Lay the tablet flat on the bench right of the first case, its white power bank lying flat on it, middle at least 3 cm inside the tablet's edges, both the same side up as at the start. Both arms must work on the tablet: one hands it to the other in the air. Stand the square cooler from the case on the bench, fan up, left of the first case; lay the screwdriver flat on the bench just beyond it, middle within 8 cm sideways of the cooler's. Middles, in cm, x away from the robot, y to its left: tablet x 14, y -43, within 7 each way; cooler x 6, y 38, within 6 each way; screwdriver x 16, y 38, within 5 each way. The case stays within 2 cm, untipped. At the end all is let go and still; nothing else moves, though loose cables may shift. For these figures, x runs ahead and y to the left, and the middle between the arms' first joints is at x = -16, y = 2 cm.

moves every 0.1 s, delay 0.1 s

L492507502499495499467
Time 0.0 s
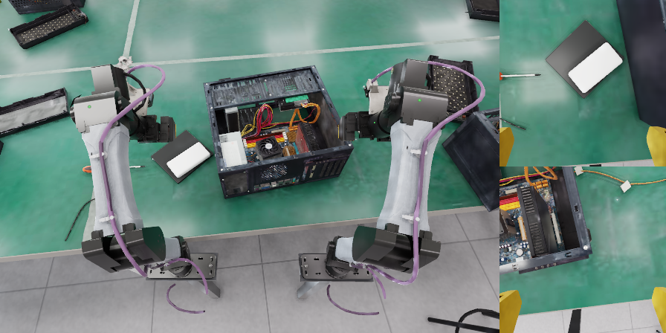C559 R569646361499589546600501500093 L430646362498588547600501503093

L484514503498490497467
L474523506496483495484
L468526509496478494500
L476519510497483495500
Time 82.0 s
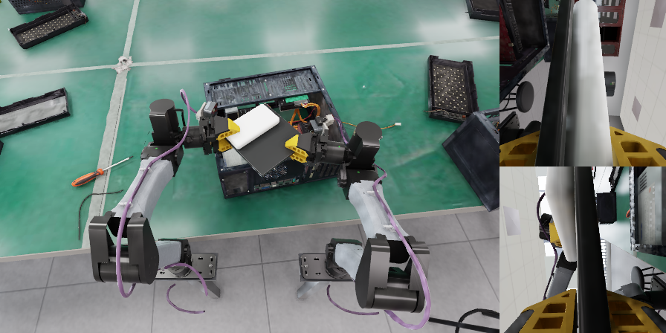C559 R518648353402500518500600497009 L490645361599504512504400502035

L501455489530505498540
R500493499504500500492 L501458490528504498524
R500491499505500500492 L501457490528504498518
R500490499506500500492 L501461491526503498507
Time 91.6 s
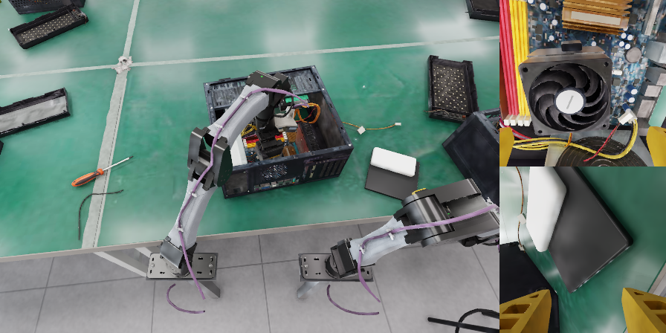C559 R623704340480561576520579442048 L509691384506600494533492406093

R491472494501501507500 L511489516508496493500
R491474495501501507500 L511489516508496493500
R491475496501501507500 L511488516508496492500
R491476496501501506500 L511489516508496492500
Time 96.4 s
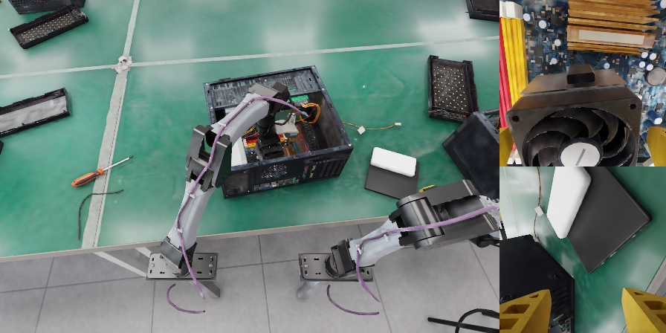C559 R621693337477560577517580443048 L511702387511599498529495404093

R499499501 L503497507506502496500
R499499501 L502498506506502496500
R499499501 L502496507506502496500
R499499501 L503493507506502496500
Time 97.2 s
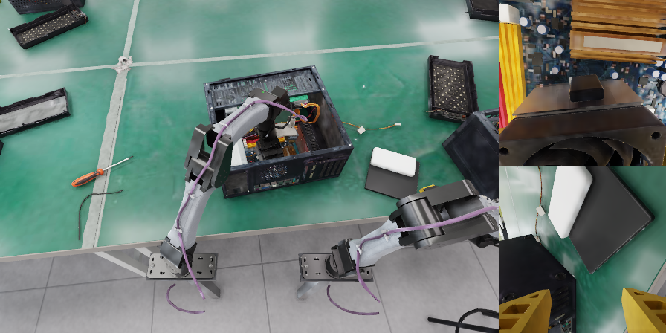C559 R621693337477559577516581443048 L512706388512599500528496404093

L501488505505502497500
L501488505505502497500
L501488505505502497500
L501488504504502497500
L501488504504502497500
L501488504505502497500
L501488505505502497500
L501488505505502497500
L501488505505502497500
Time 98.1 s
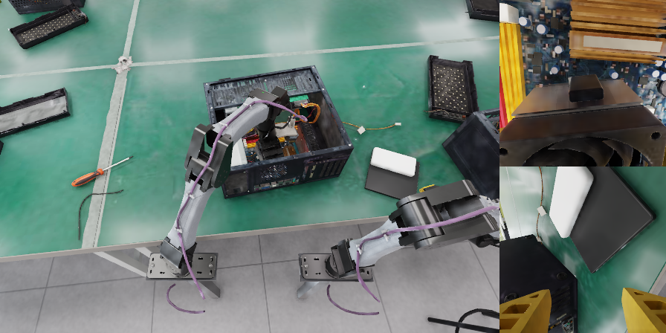C559 R621693337477559577516581443048 L512706388512599500528496404093

L501488505505502497500
L501488505504502497500
L501488504504502497500
L501488505505502497500
L501488505505502497500
L501488505505502497500
L501488505505502497500
L501488504504502497500
L500488504504502497500
L500488504504502497500
L501488505505502497500
L501488505505502497500
L501488505505502497500
L501488504505502497500
L501488504505502497460
L501489504504502498460
L501491505504502498460
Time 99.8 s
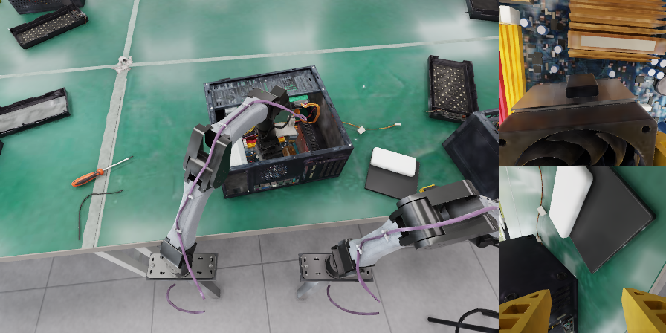C559 R621693337476559577515581443048 L512705387513599500528496404073

L500492505504502499460
L500492505504501499460
L500492505504501499490
L500492505503501499490
L500480504505501498490
L500467504507500497490
L500448504511500496490
L500430503513500494490
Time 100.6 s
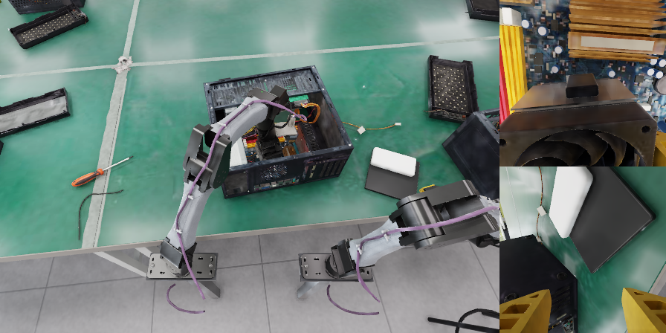C559 R621693337476559577515581443048 L512704387514599501527497404073

L498413501518500492490
L497429501515500494490
L495429498516501494490
L493429498518501494490
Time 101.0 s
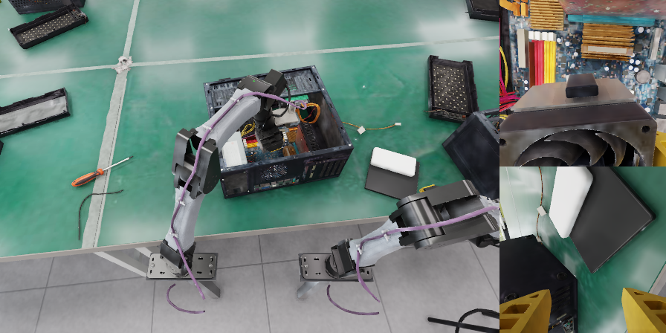C559 R621693337476559577515581443048 L512685388521597513528507404073

L493421498521502493490
L484413495524503492490
L477410493525503493490
L468429490521502496490
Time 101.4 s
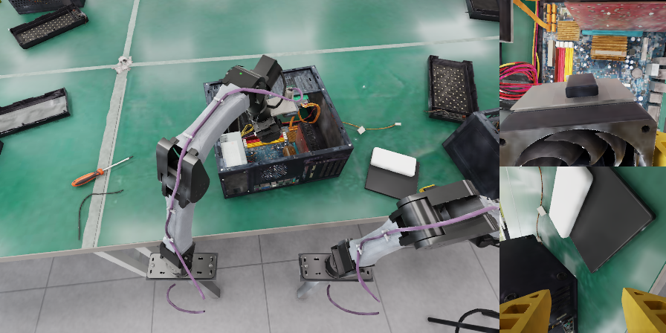C559 R621693337476559577515581443048 L509666385528592527527519406073

L461452489516501501490
L455473490511500504490
L467486496508500505490
L467490495507500505490
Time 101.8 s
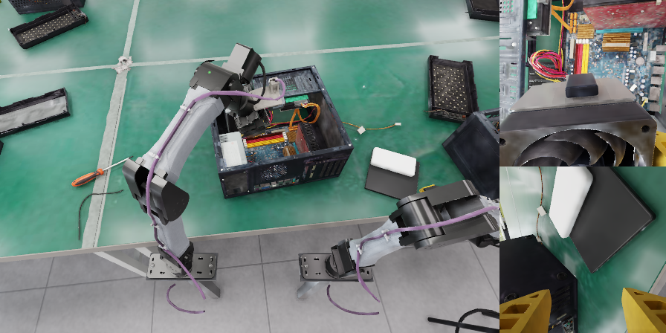C559 R621693337476559577515581443048 L498651380530588538527530408073

L465489493507500505490
L458488490507499505490
L466484493508499504490
L467485492508500505490
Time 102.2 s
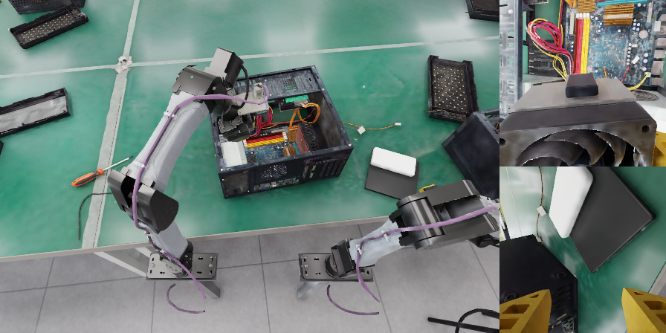C559 R621693337476559577515581443048 L487651377525589538527532409073

L464488491507500505490
L457492489505500507490
L465491491505500506490
L467490490506501506490
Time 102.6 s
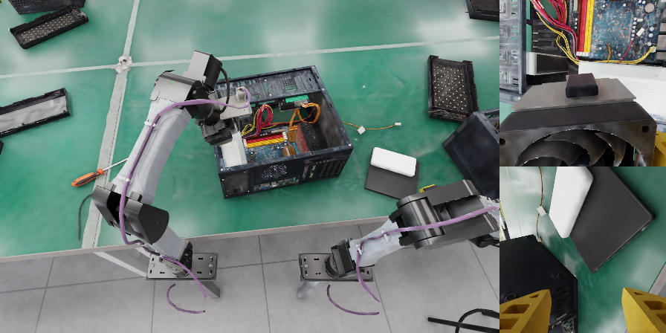C559 R621693337476559577515581443048 L476650373521589540527534410073

L465491489506501506490
L457492487505500507490
L466492490505500505490
L468494489504502505490
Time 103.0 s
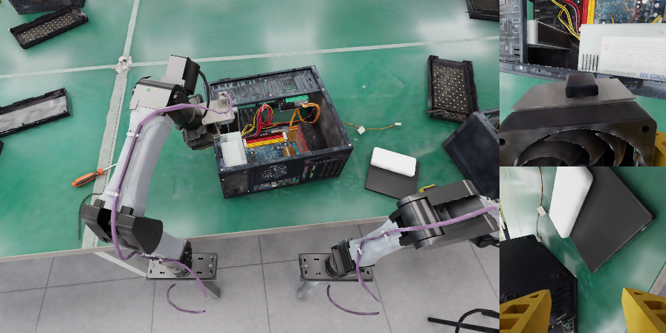C559 R621693337476559577515581443048 L464649369516589542528537411073

L467498488503502505490
L461501486502501505490
L471499489502502504490
L475503488500503503490
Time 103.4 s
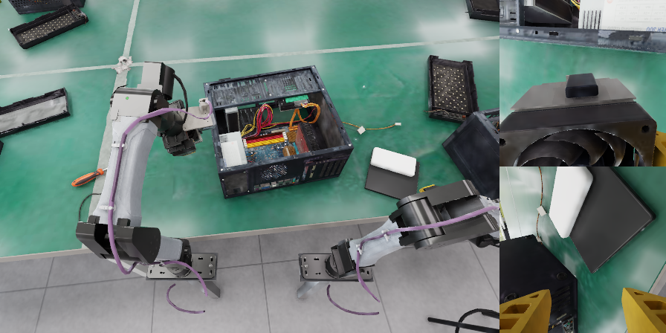C559 R621693337476559577515581443048 L452649365510590542529538412073

L475509488498503502490
L469515485496501501490
L476511487498502501490
L480513488497502500490
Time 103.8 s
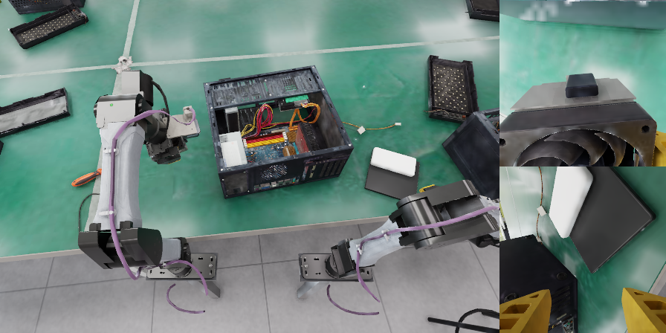C559 R621693337476559577515581443048 L441654360507593537531533411073

L481517487496502499490
L477524486493501498490
L482519489495501499490
L484519489494502499490
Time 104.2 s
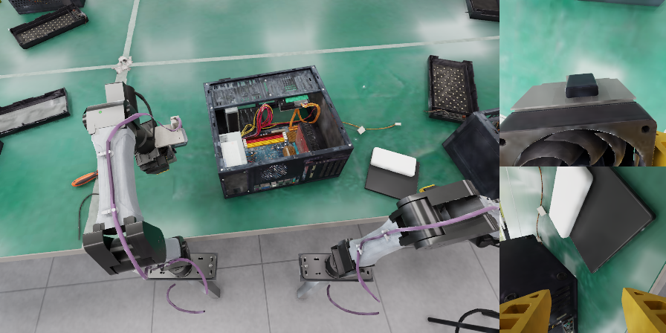C559 R621693337476559577515581443048 L433660356507595531534527410073

L482522489493501498490
L477528487491500497490
L481524491493500498490
L482525492492501498490
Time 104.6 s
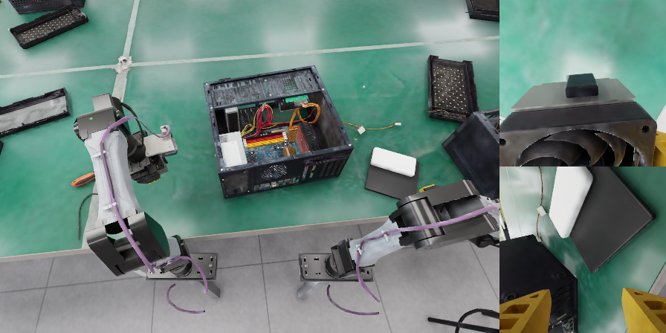C559 R621693337476559577515581443048 L425668351508597522539517409073

L480527492492501498490
L474532490490499497490
L479526493492500498490
L481528495494501499490
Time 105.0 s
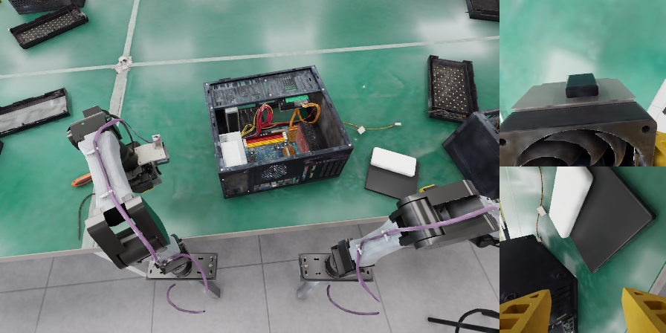C559 R621693337476559577515581443048 L419676347511599513542508410073

L481532495495502500490
L479539493493500500490
L482545496495501501490
L487546499497502502490
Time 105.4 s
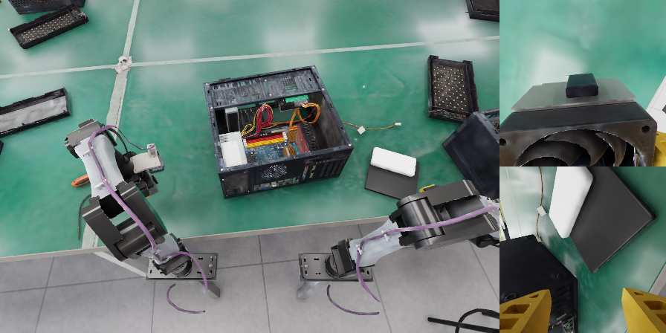C559 R621693337476559577515581443048 L414687344514599506544499410073

L490541501499502503490
L491537503500502503490
L491532504500502504490
L492529503500502503490
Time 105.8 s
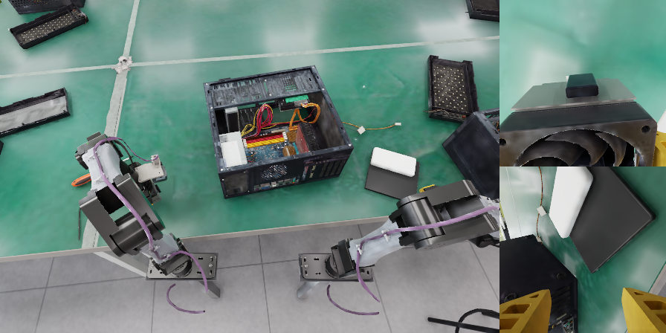C559 R621693337476559577515581443048 L414698343514599505544498410073

L493525502500502503490
L494519501
L495516500
L495514500
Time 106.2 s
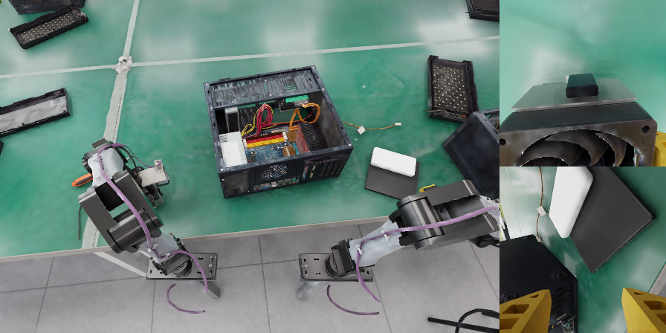C559 R621693337476559577515581443048 L413704344513599506543500410073

L496515499
L497514498
L497514497
L498513497
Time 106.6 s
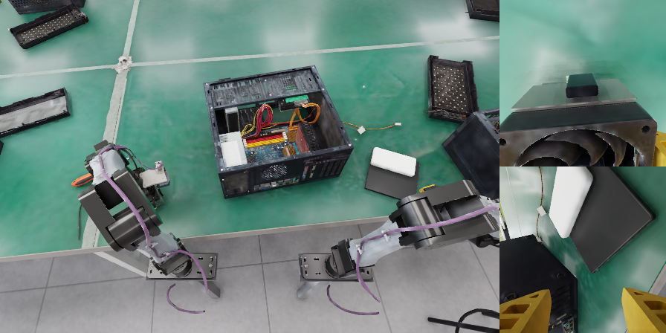C559 R621693337476559577515581443048 L412707345512599507543501410073

L498514497
L498511496
L498509496
L498507496497501501520
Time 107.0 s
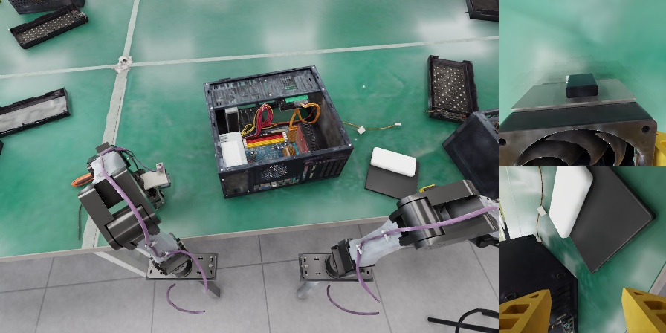C559 R621693337476559577515581443048 L412709345512599507543501410073

L498506496497501501520
L498506496497501501518
L498506496497501500500
L498506496497501500500
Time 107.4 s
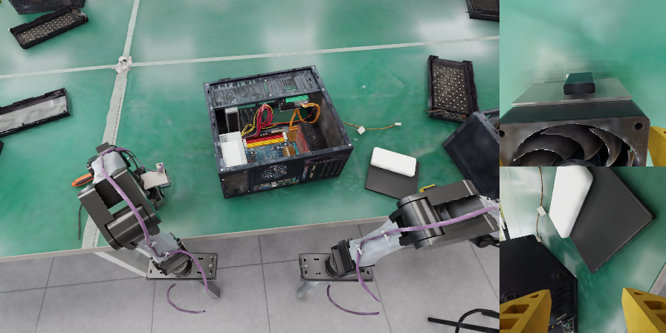C559 R621693337476559577515581443048 L412709345512599508543502410092

L499506495497501500500
L499506495497501500500
L499506496497501500500
L499506496497501500500
L499506496497501500500
L499506495497501500500
L499506495497501500500
L499505496497501501500
L499505496497501501500
L499505496497501501500
L499505496497501500500
L499505496
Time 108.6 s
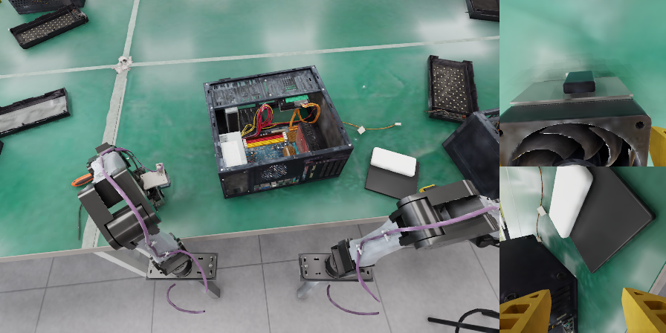C559 R621693337476559577515581443048 L412710345512599507543501410092

L500504497
L500503497
L499503497
L500503497
L500503497
L500503497
L500503497
L500503497
L500503497
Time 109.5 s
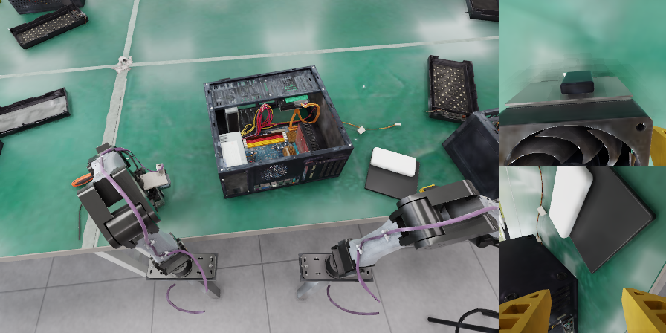C559 R621693337476559577515581443048 L412710345512599506543500410092

L500502498
L500502498
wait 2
L500486499
L500471499
L498449500
